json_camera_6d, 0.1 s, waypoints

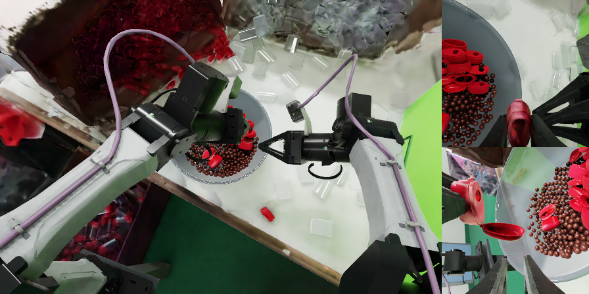R 99 -2 623, -88 -2 47, 48 -4 88, 13. L 41 -44 597, 60 -5 80, 80 9 -59, 18. Camera 752, -1 -34 -94
{"right": {"position": [0.099, -0.002, 0.623], "rotation": [0.002, -0.999, -0.048, 0.475, -0.041, 0.879], "gripper": 0.013}, "left": {"position": [0.041, -0.044, 0.597], "rotation": [0.041, -0.995, -0.089, 0.802, 0.086, -0.591], "gripper": 0.018}}

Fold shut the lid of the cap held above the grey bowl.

{"right": {"position": [0.069, 0.002, 0.632], "rotation": [-0.011, -0.996, -0.084, 0.496, -0.078, 0.865], "gripper": 0.000}, "left": {"position": [0.041, -0.043, 0.597], "rotation": [0.040, -0.996, -0.082, 0.805, 0.080, -0.588], "gripper": 0.011}}
